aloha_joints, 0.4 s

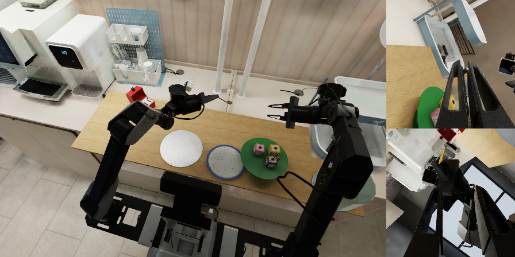R joints 0 128 -121 53 54 81, 451 -195 329, 31 82 -48, -78 -7 -63, 26. L joints -23 134 -75 -55 -28 -60, 500 21 299, 62 -78 -5, -38 -36 85, 3. Camera -95 -41 904, 56 15 -82, 26 -97 0
[-0.405, 2.336, -1.309, -0.967, -0.485, -1.053, 0.04, 0.007, 2.230, -2.108, 0.924, 0.937, 1.422, 0.28]

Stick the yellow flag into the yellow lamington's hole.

[-0.601, 2.485, -1.557, -1.053, -0.318, -1.288, 0.00, -0.023, 2.324, -2.227, 0.918, 1.127, 1.749, 0.29]
